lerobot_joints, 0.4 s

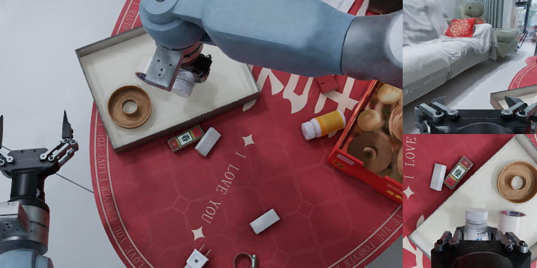R joints 31 72 -82 71 0 1 -67, 557 -72 53, 6 -5 -100, 59 81 0, 40. L joints 73 -80 -31 -114 -8 24 7, 534 198 127, 94 -17 -29, -18 -98 -1, 104. Camera 164 7 1101, 26 -7 -96, -26 -97 0
{"right_j1.pos": 30.6, "right_j2.pos": 71.5, "right_j3.pos": -81.7, "right_j4.pos": 71.0, "right_j5.pos": 0.4, "right_j6.pos": 0.5, "right_j7.pos": -66.6, "right_grip.pos": 38, "left_j1.pos": 72.7, "left_j2.pos": -80.1, "left_j3.pos": -30.6, "left_j4.pos": -114.3, "left_j5.pos": -7.9, "left_j6.pos": 24.4, "left_j7.pos": 6.8, "left_grip.pos": 100}

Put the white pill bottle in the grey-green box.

{"right_j1.pos": 28.9, "right_j2.pos": 72.4, "right_j3.pos": -82.3, "right_j4.pos": 69.5, "right_j5.pos": -0.4, "right_j6.pos": -0.2, "right_j7.pos": -65.1, "right_grip.pos": 0, "left_j1.pos": 72.7, "left_j2.pos": -80.1, "left_j3.pos": -30.6, "left_j4.pos": -114.3, "left_j5.pos": -7.9, "left_j6.pos": 24.4, "left_j7.pos": 6.8, "left_grip.pos": 100}
